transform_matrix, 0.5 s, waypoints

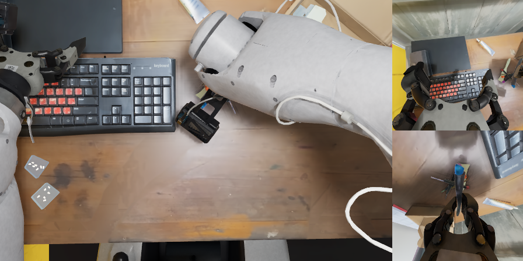R 404 -50 72, 2 -1 -100, 58 81 1, 10. L 450 240 207, 78 -14 -61, -16 -99 3, 121. Camera 290 -6 858, 1 1 -100, 1 -100 -1
right matrix: -0.815 0.580 0.018 0.404 0.580 0.815 -0.007 -0.050 -0.019 0.005 -1.000 0.072; gripper: 0.010
left matrix: 0.603 -0.158 0.782 0.450 -0.076 -0.987 -0.140 0.240 0.794 0.025 -0.608 0.207; gripper: 0.121

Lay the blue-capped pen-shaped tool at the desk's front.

right matrix: -0.995 0.045 0.089 0.251 0.045 0.999 0.001 -0.055 -0.089 0.005 -0.996 0.062; gripper: 0.000
